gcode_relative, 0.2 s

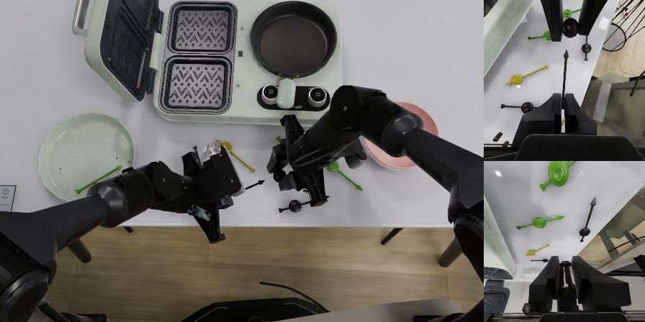R 259 -39 71, -15 45 -88, -95 -31 1, 20. L 230 62 41, 15 -45 -88, -95 -31 -1, 2. Camera 2 -4 857, 34 4 -94, 0 -100 -4

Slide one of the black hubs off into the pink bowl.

T1 G91 G1 X9.1 Y-25.0 Z4.3 A-2.2 B-3.5 C4.3 S13.2
T2 G91 G1 X6.8 Y29.8 Z2.0 A2.2 B0.7 C1.5 S0.0
